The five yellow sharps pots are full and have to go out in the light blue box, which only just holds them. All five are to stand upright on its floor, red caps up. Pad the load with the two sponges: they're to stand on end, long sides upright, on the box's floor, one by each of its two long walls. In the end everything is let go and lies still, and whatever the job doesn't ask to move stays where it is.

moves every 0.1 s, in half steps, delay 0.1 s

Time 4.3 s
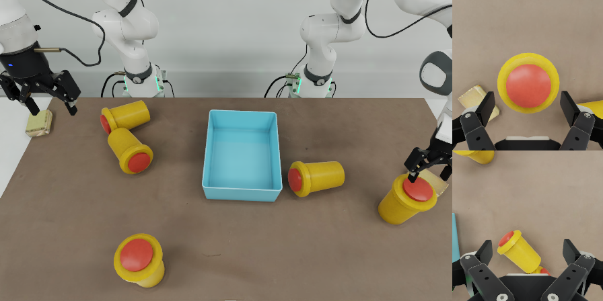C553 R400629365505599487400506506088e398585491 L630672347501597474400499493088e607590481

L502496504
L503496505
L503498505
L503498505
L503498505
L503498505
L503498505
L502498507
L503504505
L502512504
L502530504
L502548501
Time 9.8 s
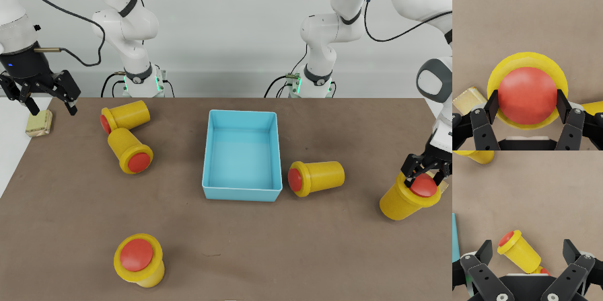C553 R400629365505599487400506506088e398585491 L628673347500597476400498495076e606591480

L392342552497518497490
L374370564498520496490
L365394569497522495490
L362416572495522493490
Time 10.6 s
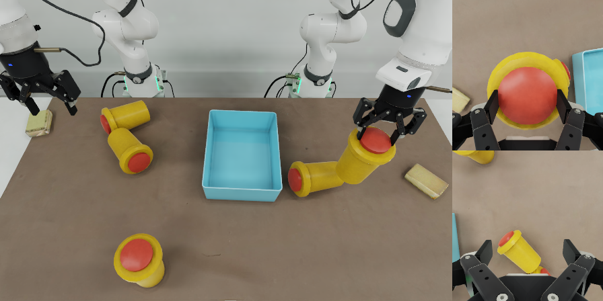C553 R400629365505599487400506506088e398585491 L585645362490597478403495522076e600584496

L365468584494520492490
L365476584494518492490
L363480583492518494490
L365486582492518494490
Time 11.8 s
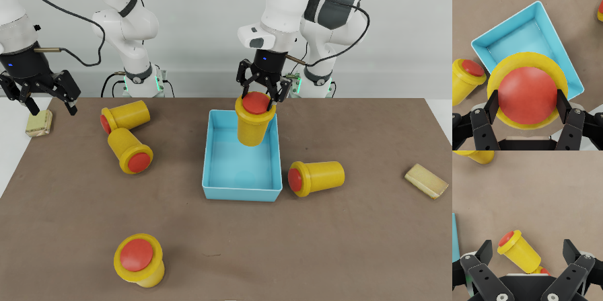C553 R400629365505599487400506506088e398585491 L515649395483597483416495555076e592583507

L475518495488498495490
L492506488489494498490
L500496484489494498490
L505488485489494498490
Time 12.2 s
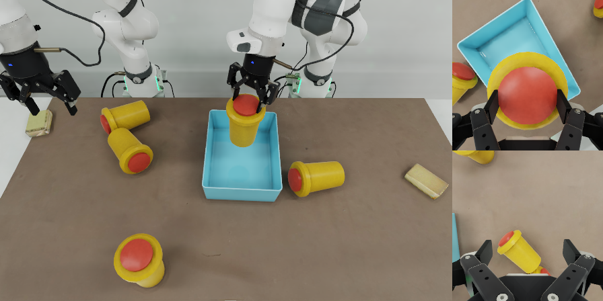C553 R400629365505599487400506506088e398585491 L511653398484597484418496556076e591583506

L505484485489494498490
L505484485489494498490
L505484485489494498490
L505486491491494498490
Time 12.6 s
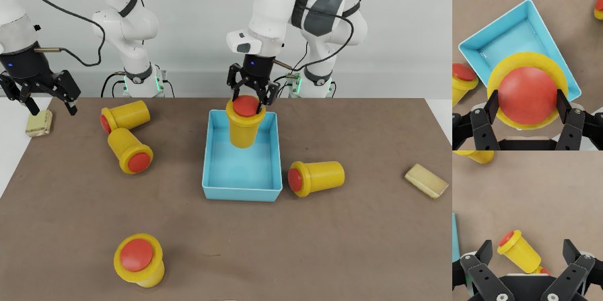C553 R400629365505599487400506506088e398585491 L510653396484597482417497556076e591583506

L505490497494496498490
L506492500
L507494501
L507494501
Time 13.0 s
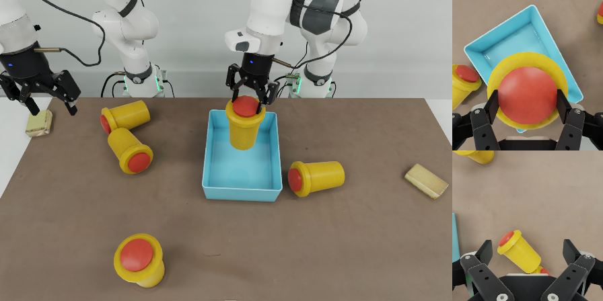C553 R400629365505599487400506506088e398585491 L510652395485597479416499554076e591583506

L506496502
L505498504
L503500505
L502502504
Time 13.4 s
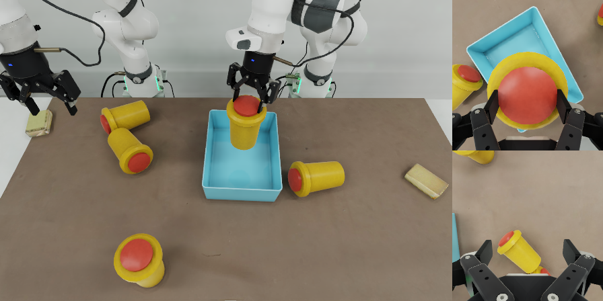C553 R400629365505599487400506506088e398585491 L511651395485596478416499554076e591583506

L502504504
L503502503
L502502501
hold
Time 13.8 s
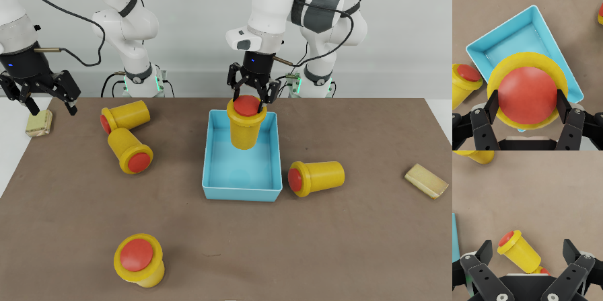C553 R400629365505599487400506506088e398585491 L511652396485596478416499554076e591583507

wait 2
L500508500
L501516498
L500540497
L498560493
L497578492
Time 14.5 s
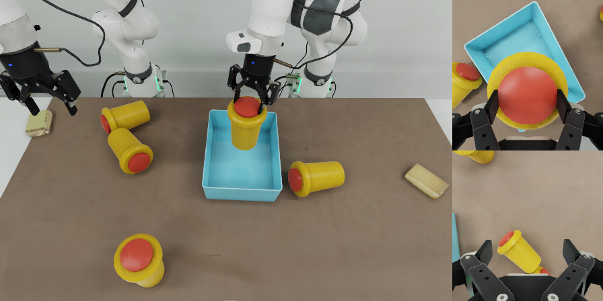C553 R400629365505599487400506506088e398585491 L512654396486597479416499554076e591583507

L495586490
L493586489
L490582487
L486576485
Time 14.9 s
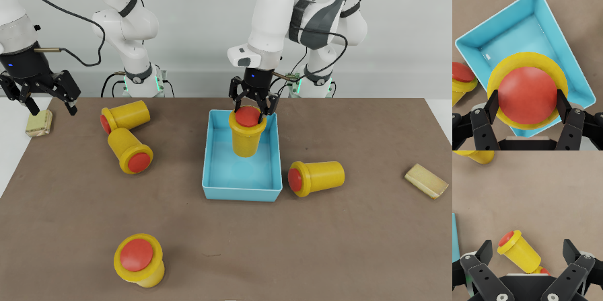C553 R400629365505599487400506506088e398585491 L513665397486597479416500554076e591583506

L485570484
L483560486
L483554486
L483544486
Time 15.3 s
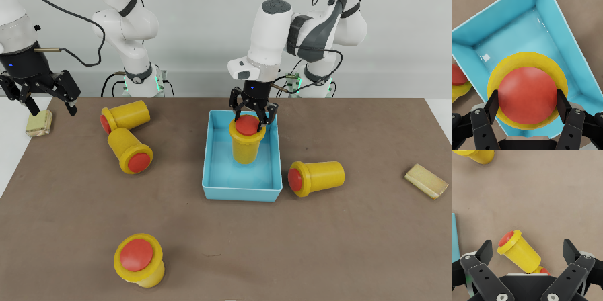C553 R400629365505599487400506506088e398585491 L513675397486597479416500554076e591583504

L483538486
L483530486
L483524486
L483518486
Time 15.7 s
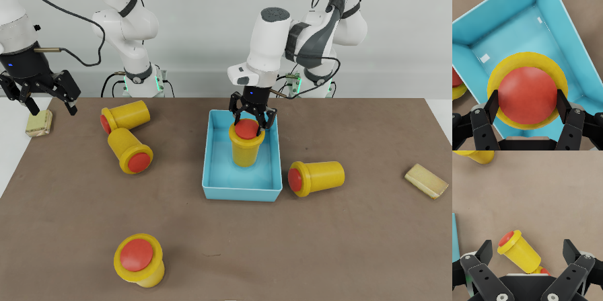C553 R400629365505599487400506506088e398585491 L513679397486597479416500555076e590584503

L483514486
L483512486
L483512486
L485512487
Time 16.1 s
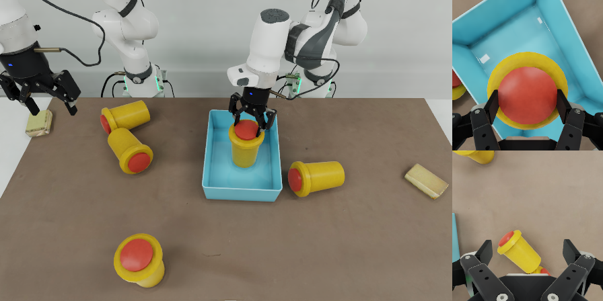C553 R400629365505599487400506506088e398585491 L513680396486597478416500554076e590584502

L488508490
L491502492
L492496494
L495494496
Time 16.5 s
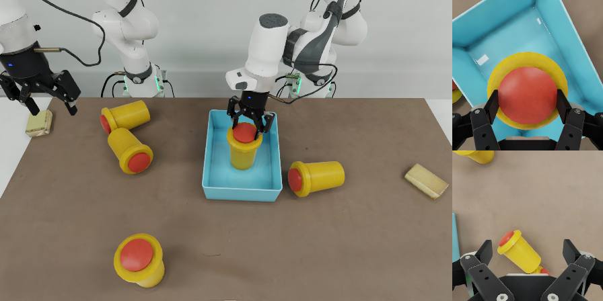C553 R400629365505599487400506506088e398585491 L511682395485597478416499554076e589584501

L499494502
L502498504
L505500504
L505500504
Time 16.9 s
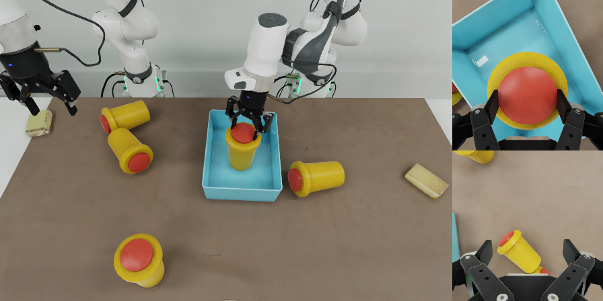C553 R400629365505599487400506506088e398585491 L510681395485596478416499554076e589584500

L505500504
L505500504
L505500504
L504500501
L504498501
hold
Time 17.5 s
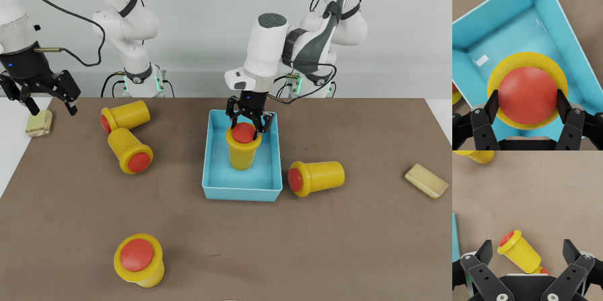C553 R400629365505599487400506506088e398585491 L511681395485597479416499554076e589584500

L503498500500500500514
L503498500500500500513
L503498500500500500513
L503498500500500500508
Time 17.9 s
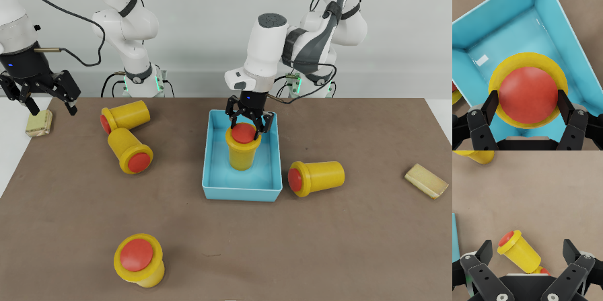C553 R400629365505599487400506506088e398585491 L511681395485597479416499554084e589584500

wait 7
L500488503
L500476503
L526460501495506496500
L551448499494510492500
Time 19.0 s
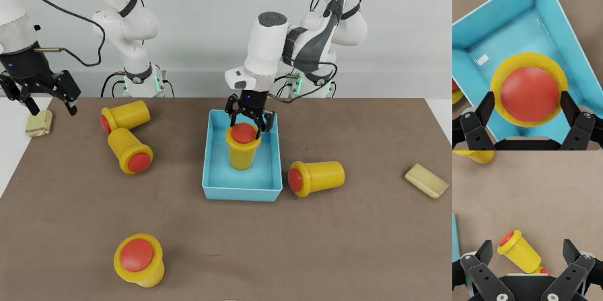C553 R400629365505599487400506506088e398585491 L511680395486597479416499554088e589584501

L602462495489524482500
L643482493484534473500
L670508495480542465500
L680526502478548461500
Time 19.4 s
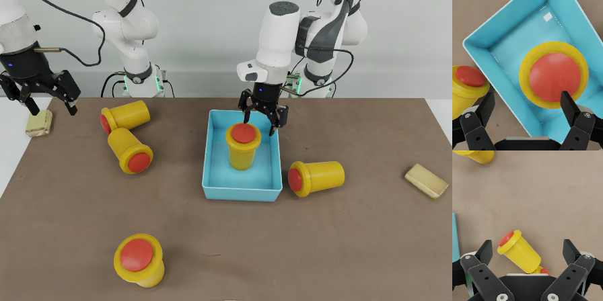C553 R400629365505599487400506506088e398585491 L524674393492596475423510563088e592583506

L673534503478552458500
L666536505480556456500
L658536506481558452500
L651534505483560449500
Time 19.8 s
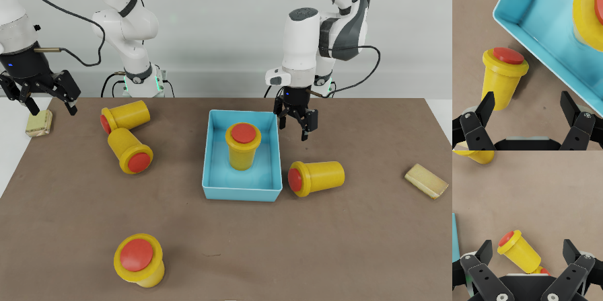C553 R400629365505599487400506506088e398585491 L552679391508594466446533577088e596582514

L644534504486560449500
L639532503490558447500
L634532504493556447500
L628532504496554446500
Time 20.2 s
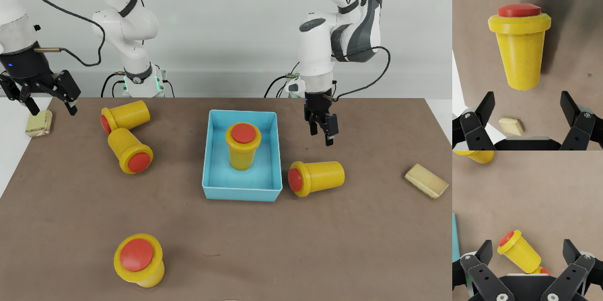C553 R400629365505599487400506506088e398585491 L575684390525586456482549585088e598581519

L620530505497550448500
L615530504499548449500
L610530504503546450500
L604530505505542451500
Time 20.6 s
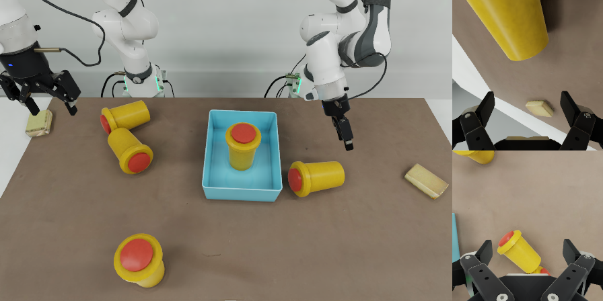C553 R400629365505599487400506506088e398585491 L596688389539575447518550584088e598581520

L601534502506538453500
L598540499506536456500
L602550498509532455500
L606558496514530456500
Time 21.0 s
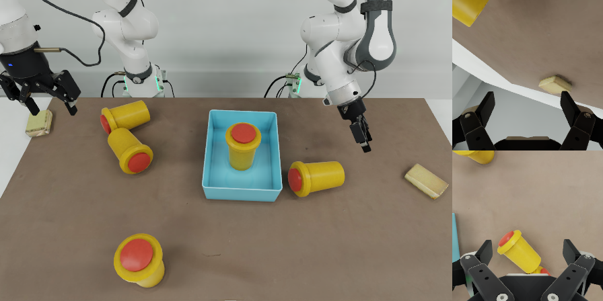C553 R400629365505599487400506506088e398585491 L615690388549562439548539578088e598581518

L617566492515526455500
L624570490516524453500
L625570489515520458500
L621570485514518462500
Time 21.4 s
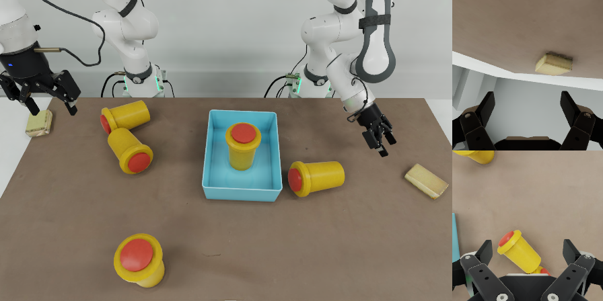C553 R400629365505599487400506506088e398585491 L635695389556550434567519572088e601582511

L604566483513514472500
L590562484511510478500
L561554487510506488500
L540546490508506494500
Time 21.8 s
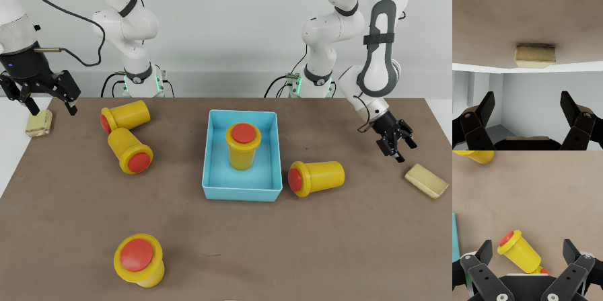C553 R400629365505599487400506506088e398585491 L652700388561542432574503568088e605583503

L518538492506504500500
L507532495
L500528497
L498528499505502504500
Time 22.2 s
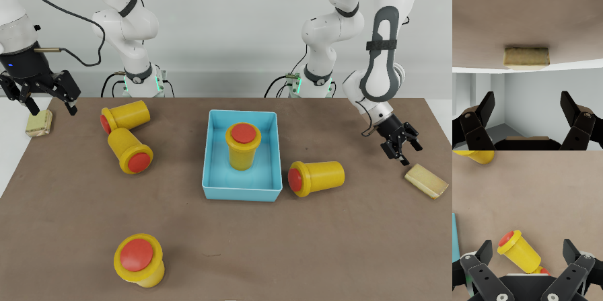C553 R400629365505599487400506506088e398585491 L656702387561540432575499567088e607584499

L498528499505500504500
L498528499505500504500
L498528499505500504500
L498522496
L495514496
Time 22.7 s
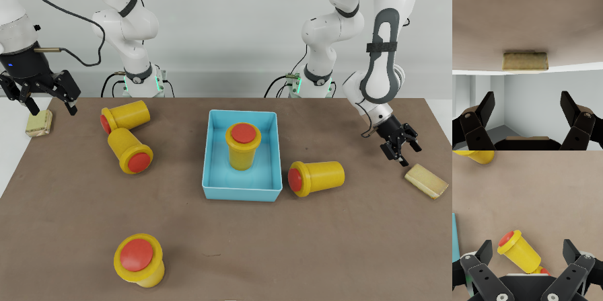C553 R400629365505599487400506506088e398585491 L657704387561542433574499567088e607584498

L494506495
L494500498
L494496500
L497494503
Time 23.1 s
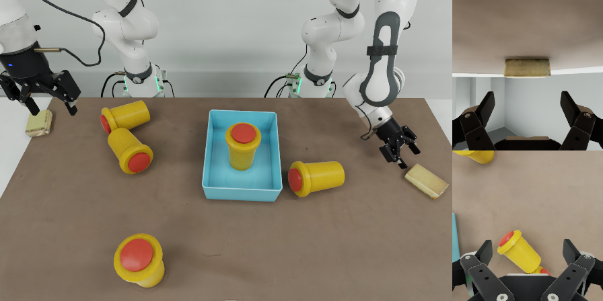C553 R400629365505599487400506506088e398585491 L656706386560543433575499567088e608585496

L500494503
L500494503
L500494503
L500494503
L499494502
L499494502
L499494502
L502502501
L501508498
L509526492
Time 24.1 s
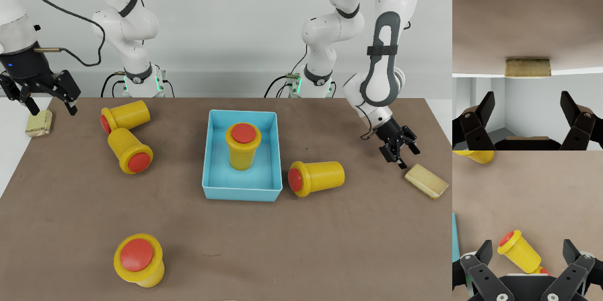C553 R400629365505599487400506506088e398585491 L656706386560543433575499566088e608585496

L516544485
L522554477
L530562468
L531558464
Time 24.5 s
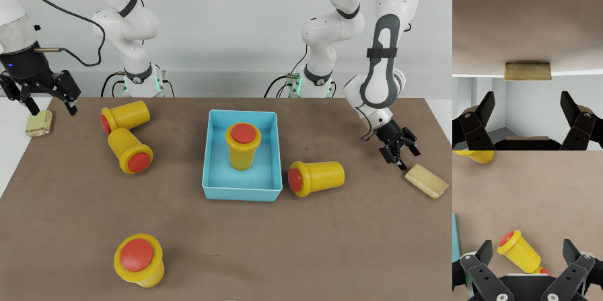C553 R400629365505599487400506506088e398585491 L657708385559543432575500566088e609585493

L531550464
L526540470
L522532477
L516524485
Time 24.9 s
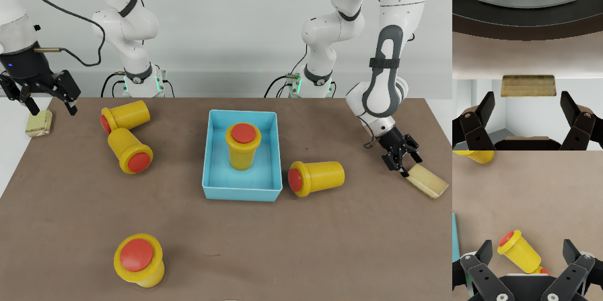C553 R400629365505599487400506506088e398585491 L660712381559543432575499566088e611588487

L513520490
L511518493
L511518493
L511518493
L510518495
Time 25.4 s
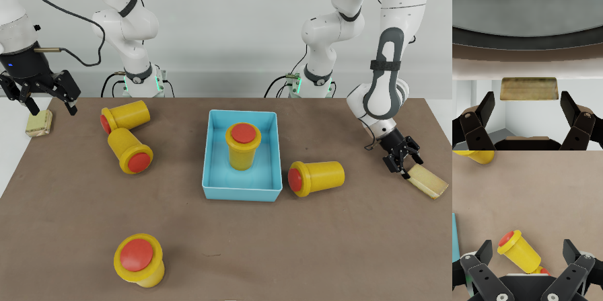C553 R400629365505599487400506506088e398585491 L661713380560543432575499566088e612589485

L507516495
L503510497
L498502496
L496496499
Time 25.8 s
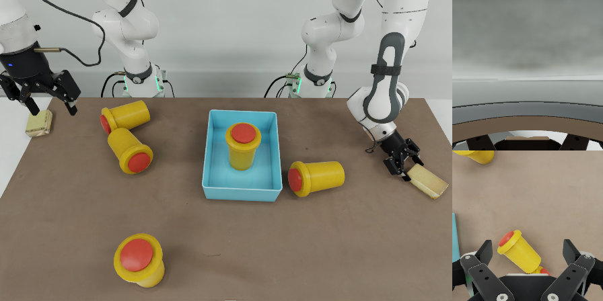C553 R400629365505599487400506506088e398585491 L662716380560543433575499567088e613590483

L496494499
L497494503
L497494503
L500494503
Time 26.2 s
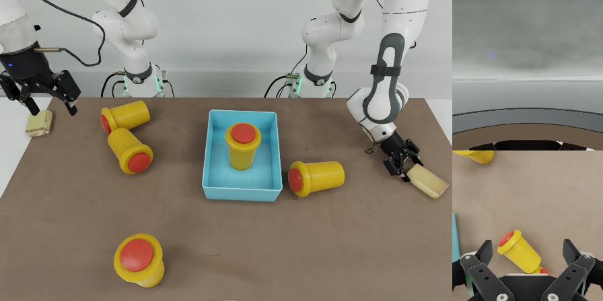C553 R400629365505599487400506506088e398585491 L662716379560543433575499566088e613590483

L500494503
L500494503
L499494504
L499494504
L499494504500500500460
L499494504500500500460
L499494504500500500460
L499496504500500500460
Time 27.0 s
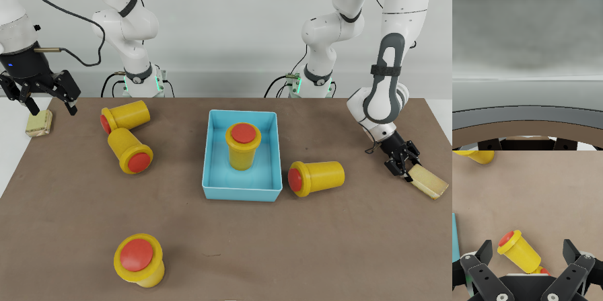C553 R400629365505599487400506506088e398585491 L662716379560543433575499566069e613590483

L499498504500500500460
L499500504500500500460
L499502504500500500460
hold
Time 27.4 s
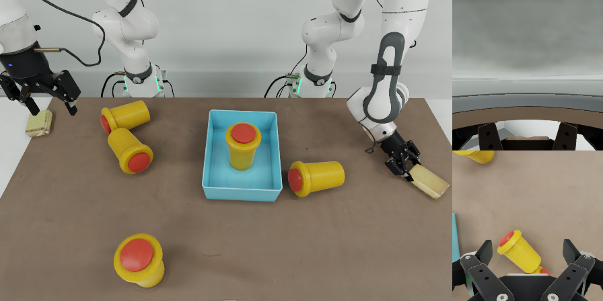C553 R400629365505599487400506506088e398585491 L662715379560543433575499566067e613590483

hold
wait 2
L500486500
L500474500
L492442501
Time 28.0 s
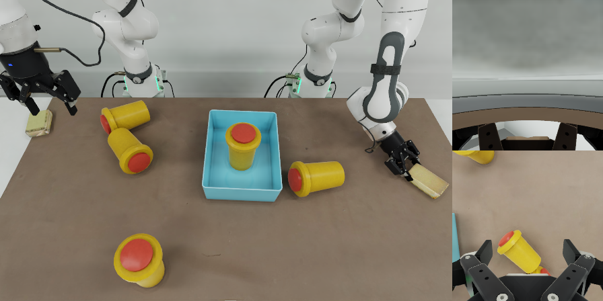C553 R400629365505599487400506506088e398585491 L662715380560543433575499566067e612589484

L483414504
L448386511
L418368516
L382370521505500504490
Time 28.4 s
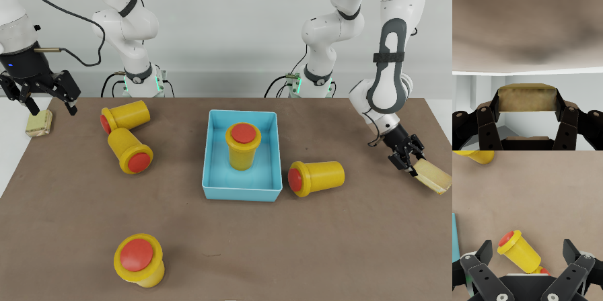C553 R400629365505599487400506506088e398585491 L659704379560542432575500566067e609586492

L360378522503500505490
L357400525507500516490
L366418525510498525490
L381436522512498532490
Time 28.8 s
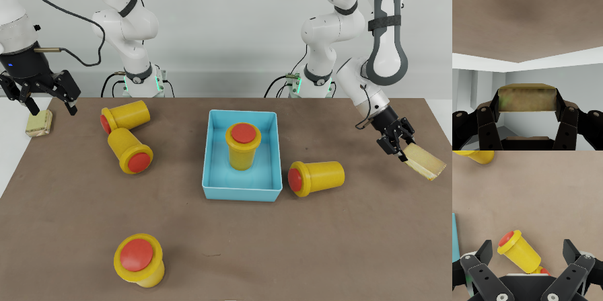C553 R400629365505599487400506506088e398585491 L640686381559545433574503567067e602582510

L394444517511496536490
L402454513513496537490
L404460510513496537490
L404464507513496537490
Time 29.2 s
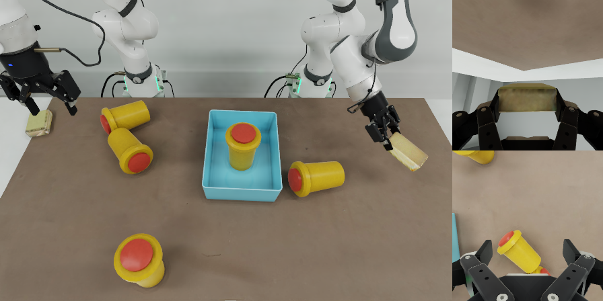C553 R400629365505599487400506506088e398585491 L625677384552559438570512570067e599581522

L404466507513496540490
L401464508513496543490
L403462509515494544490
L394458507519490548490
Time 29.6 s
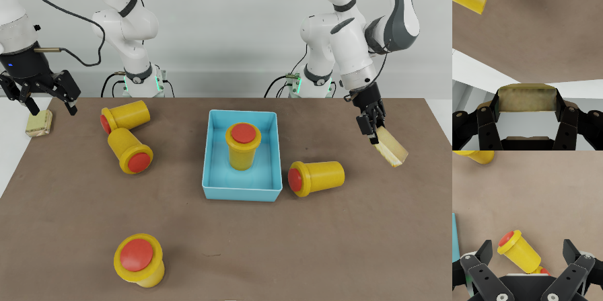C553 R400629365505599487400506506088e398585491 L611673386541572444564521574067e599582528

L385454505521488552490
L372452501524486558490
L362452501529486562490
L352454500533484565490
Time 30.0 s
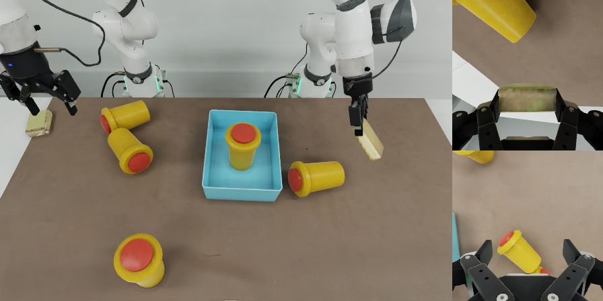C553 R400629365505599487400506506088e398585491 L595667389525586455550528582067e603582531

L345456499535482567490
L335462493538480567490
L329470488542480565490
L320480483545480565490
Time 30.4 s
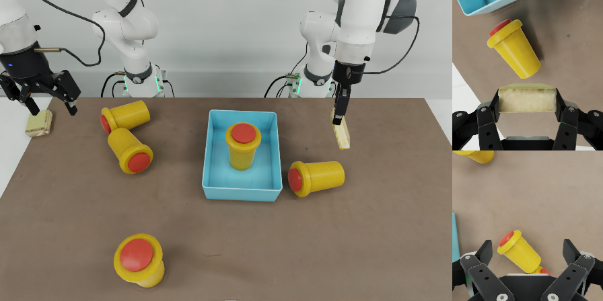C553 R400629365505599487400506506088e398585491 L575660394499596472530527591067e606582528

L313486479546478560490
L317500477544480553490
L321512479541482548490
L354532477533486539490
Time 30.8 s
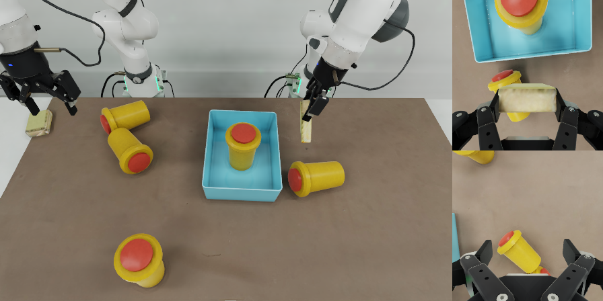C553 R400629365505599487400506506088e398585491 L550658397473596491513513598067e603581518

L383546477527488531490
L420544476519492521490
L443536475513494516490
L458518472507496514490
